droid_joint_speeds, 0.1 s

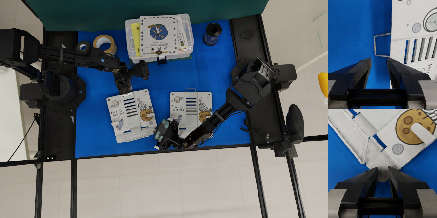R joints 40 41 -2 -64 51 112, -224 34 16, 37 66 -66, 87 -50 -1, 13. L joints 1 1 34 -5 54 -4, -10 154 76, -7 -2 -100, -99 -13 7, 23. Camera -318 -2 941, 21 -1 -98, -8 -100 0

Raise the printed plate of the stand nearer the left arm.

[0.00, 0.00, 0.01, -0.01, -0.01, 0.01, 0.80, 0.05, 0.06, 0.05, -0.01, -0.11, 0.05, 0.60]
